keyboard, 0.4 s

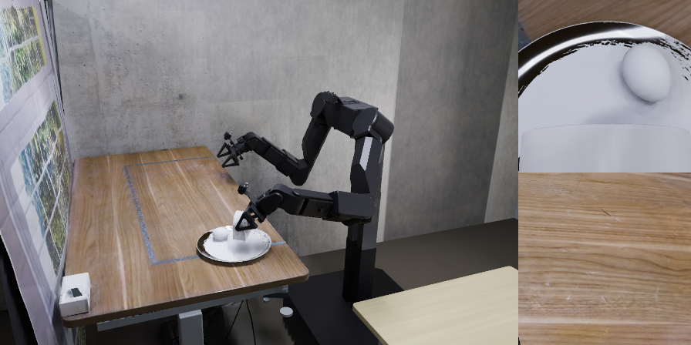R -174 678 2027, -83 53 -16, -29 -17 94, 99. L -59 695 1405, -72 68 15, 22 2 97, 78. Base. Camera 792, 0 34 94, 100 0 0

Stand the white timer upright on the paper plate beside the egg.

L> d1 f10 s3 q1 x41
